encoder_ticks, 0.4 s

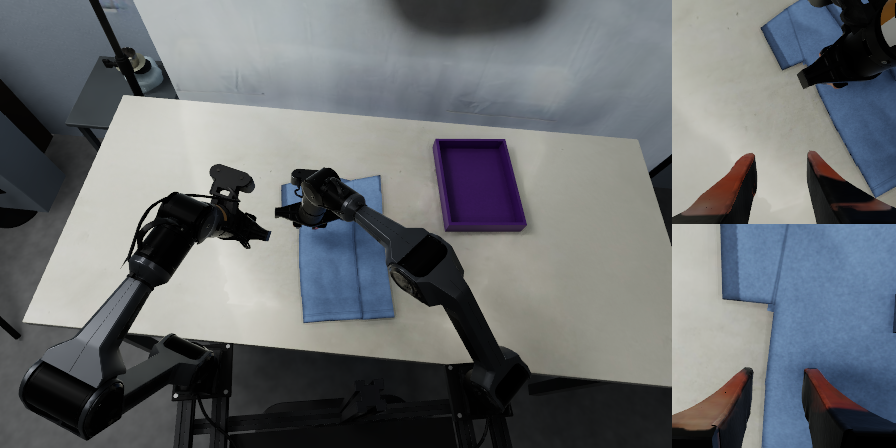R joints 42 140 -118 5 62 37, 351 107 55, 11 20 -97, 14 -97 -18, 36. L joints -23 65 -56 5 62 -6, 257 221 219, 41 -12 -90, -28 -96 0, 35. Camera -104 21 952, 46 1 -89, 7 -100 2
2523,3635,706,2107,2752,2468,36,1784,2783,1410,2110,2759,1982,35

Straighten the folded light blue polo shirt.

2548,3658,676,2085,2782,2517,36,1784,2783,1410,2110,2759,1982,36
